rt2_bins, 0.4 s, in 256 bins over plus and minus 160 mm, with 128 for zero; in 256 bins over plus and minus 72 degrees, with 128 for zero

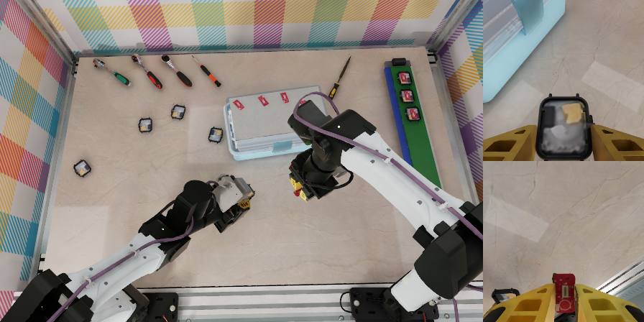R 247 -91 139, -16 21 -96, -84 -54 3, 13. L 250 52 92, 47 -68 -56, -82 -57 0, 37. Camera 28 38 902, 36 1 -93, -2 -100 -2

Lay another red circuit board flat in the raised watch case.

0 113 145 119 128 131 124 255 104 83 133 128 128 112 255
